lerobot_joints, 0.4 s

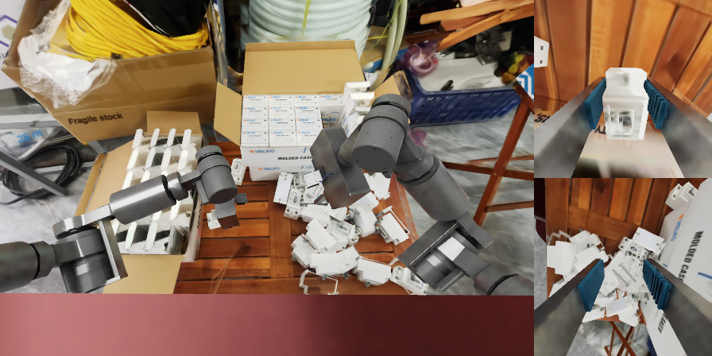R joints 139 -100 43 88 37 -115 137, 325 -121 218, 6 17 -98, 96 27 10, 44. L joints -113 -100 157 -76 -18 94 8, 315 106 76, -1 -1 -100, -97 -26 2, 38. Torso joints 199. Base. Head 0 62. Camera 60 0 782, 47 0 -88, 0 -100 0
{"right_j1.pos": 139.0, "right_j2.pos": -100.2, "right_j3.pos": 43.2, "right_j4.pos": 87.9, "right_j5.pos": 36.6, "right_j6.pos": -115.1, "right_j7.pos": 137.2, "right_grip.pos": 60, "left_j1.pos": -112.9, "left_j2.pos": -99.9, "left_j3.pos": 156.6, "left_j4.pos": -75.7, "left_j5.pos": -18.1, "left_j6.pos": 93.6, "left_j7.pos": 8.1, "left_grip.pos": 52, "t1.pos": 199.2, "forward.pos": 0.0, "left.pos": 0.0, "turn_left.pos": 0.0, "pan.pos": 0.0, "tilt.pos": 61.9}

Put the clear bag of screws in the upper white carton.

{"right_j1.pos": 150.3, "right_j2.pos": -97.9, "right_j3.pos": 49.4, "right_j4.pos": 79.0, "right_j5.pos": 36.9, "right_j6.pos": -115.8, "right_j7.pos": 139.1, "right_grip.pos": 0, "left_j1.pos": -108.9, "left_j2.pos": -102.4, "left_j3.pos": 152.8, "left_j4.pos": -69.0, "left_j5.pos": -12.1, "left_j6.pos": 88.5, "left_j7.pos": 12.8, "left_grip.pos": 0, "t1.pos": 199.2, "forward.pos": -0.1, "left.pos": -0.1, "turn_left.pos": 0.0, "pan.pos": 0.0, "tilt.pos": 61.8}
